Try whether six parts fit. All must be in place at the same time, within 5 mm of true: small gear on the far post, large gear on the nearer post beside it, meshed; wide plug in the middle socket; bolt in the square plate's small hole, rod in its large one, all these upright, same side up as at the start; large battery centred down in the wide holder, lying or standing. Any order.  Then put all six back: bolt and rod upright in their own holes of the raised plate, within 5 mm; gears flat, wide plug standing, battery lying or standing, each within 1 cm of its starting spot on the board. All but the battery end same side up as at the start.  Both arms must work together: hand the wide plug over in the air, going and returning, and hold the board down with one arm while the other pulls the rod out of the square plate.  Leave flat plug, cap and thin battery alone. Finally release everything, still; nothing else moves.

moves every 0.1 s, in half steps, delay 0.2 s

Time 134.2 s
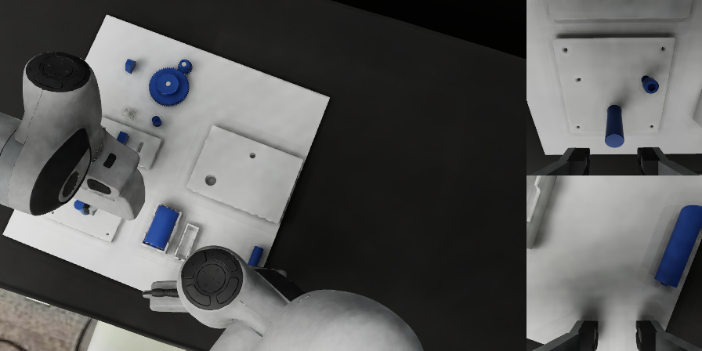C577 R485776267500600495600500498027e524629228 L433760302485593466592501462034e417620249

R496512506 L501510497
R496512506 L501522497
R496512506 L502536499
R496512506 L503548501
R496512506 L502546506
R496512506 L502538506
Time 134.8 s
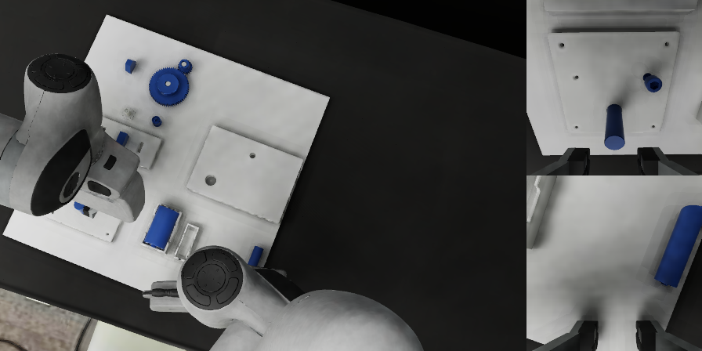C577 R485776267500600495600500498027e524629228 L432763301485592464592501462034e418621251

R496512506 L503526507
R496512506 L501514508
R496512506 L501508508
R496512506 L500506506
R496512506 L500504506
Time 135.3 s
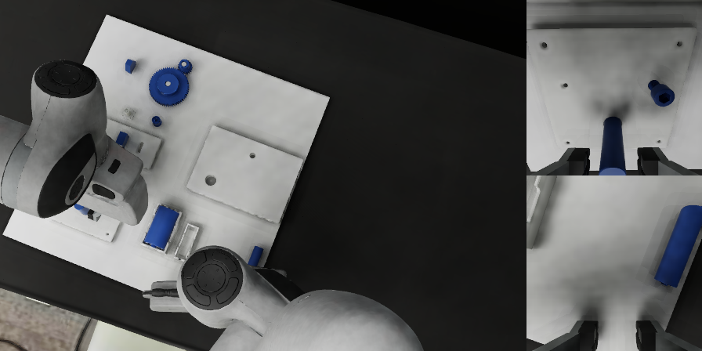C577 R485776267500600495600500498027e524629228 L433767301485592464592500462034e419623255

R496512506 L500506506
R496512506 L499504503
R496512506 L498504501
R496512506
R496512506
